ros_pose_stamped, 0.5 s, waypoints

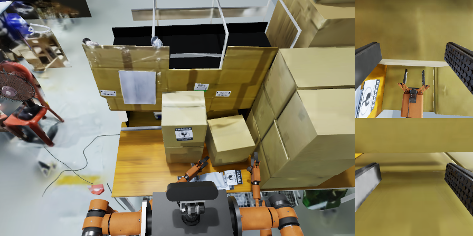R 463 -483 148, 99 -17 3, -3 -1 100, 73. L 444 -167 145, 63 -78 -3, 5 -1 100, 73. Camera -146 42 1503, 57 -1 -82, -4 -100 -1
right_pose: {position: {x: 0.4634, y: -0.4835, z: 0.1482}, orientation: {x: 0.535, y: 0.447, z: 0.465, w: 0.545}}
right_gripper: {position: 0.0726}
left_pose: {position: {x: 0.4442, y: -0.1673, z: 0.1448}, orientation: {x: 0.674, y: 0.250, z: 0.221, w: 0.659}}
left_gripper: {position: 0.0726}

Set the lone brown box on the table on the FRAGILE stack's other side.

right_pose: {position: {x: 0.5132, y: -0.4938, z: 0.1383}, orientation: {x: 0.531, y: 0.453, z: 0.471, w: 0.539}}
left_pose: {position: {x: 0.4907, y: -0.1912, z: 0.1314}, orientation: {x: 0.652, y: 0.240, z: 0.286, w: 0.660}}
left_gripper: {position: 0.0724}
